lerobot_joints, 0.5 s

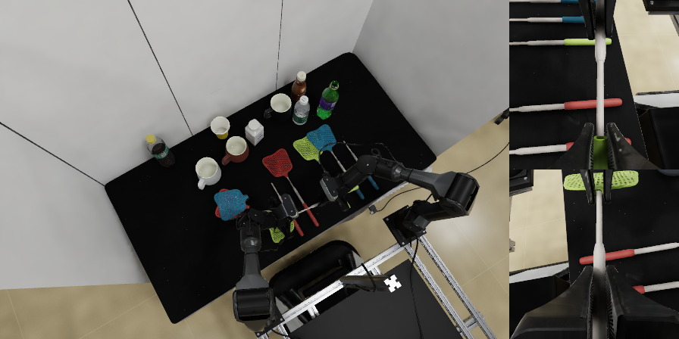R joints 28 85 -46 57 51 -88, 198 -45 174, -6 72 -69, 97 -12 -20, 8. L joints -26 88 -49 -54 55 102, 206 54 158, -13 -69 -71, -99 9 10, 9. Camera 85 254 1362, 26 -13 -96, -49 -87 -1
{"right_j1.pos": 28.5, "right_j2.pos": 85.2, "right_j3.pos": -45.8, "right_j4.pos": 57.4, "right_j5.pos": 50.9, "right_j6.pos": -87.7, "right_grip.pos": 8, "left_j1.pos": -25.8, "left_j2.pos": 88.1, "left_j3.pos": -48.9, "left_j4.pos": -53.9, "left_j5.pos": 55.0, "left_j6.pos": 102.0, "left_grip.pos": 9}

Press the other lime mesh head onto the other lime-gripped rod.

{"right_j1.pos": 28.5, "right_j2.pos": 85.2, "right_j3.pos": -45.6, "right_j4.pos": 57.1, "right_j5.pos": 50.8, "right_j6.pos": -87.7, "right_grip.pos": 0, "left_j1.pos": -38.2, "left_j2.pos": 89.8, "left_j3.pos": -61.5, "left_j4.pos": -26.6, "left_j5.pos": 57.1, "left_j6.pos": 71.3, "left_grip.pos": 0}
